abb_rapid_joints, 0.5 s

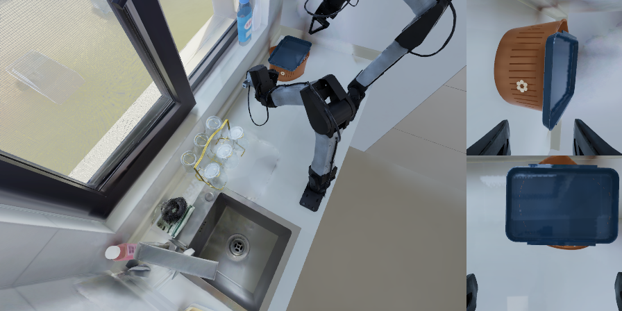R joints -12 78 97 -85 -5 -11, 270 -274 293, 42 0 -91, -1 -100 -1, 98. L joints -28 108 63 12 46 -64, 365 -101 136, 19 -91 -38, 4 -38 93, 45. Camera 124 560 818, 27 -33 -91, -87 -49 -8
T_ROB_R: MoveAbsJ [-12.4,77.6,96.9,-85.0,-5.2,-10.6], vmax, fine, tool0;
T_ROB_R: g_MoveTo 98.2;
T_ROB_L: MoveAbsJ [-28.0,107.6,62.8,12.4,45.8,-63.6], vmax, fine, tool0;
T_ROB_L: g_MoveTo 45.5;

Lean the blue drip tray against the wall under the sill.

T_ROB_L: MoveAbsJ [-30.1,113.1,63.2,25.1,48.6,-70.9], vmax, fine, tool0;
T_ROB_L: g_MoveTo 44.4;
